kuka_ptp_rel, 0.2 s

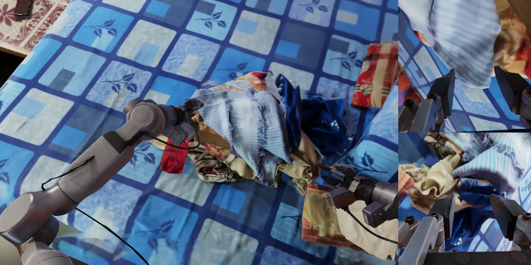R joints -6 28 -24 101 -14 19 -55, 558 -159 205, 44 53 -72, 42 59 69, 41. L joints 19 -39 10 -93 37 -5 55, 659 259 160, 68 -20 -71, -57 46 -68, 43. Camera 147 72 1076, 42 15 -89, 33 -94 0

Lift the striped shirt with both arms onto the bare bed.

R: PTP_REL {A1 1.89, A2 8.46, A3 -1.60, A4 -6.01, A5 -2.48, A6 0.73, A7 -0.33}
R: GRIP(42.3)
L: GRIP(42.0)
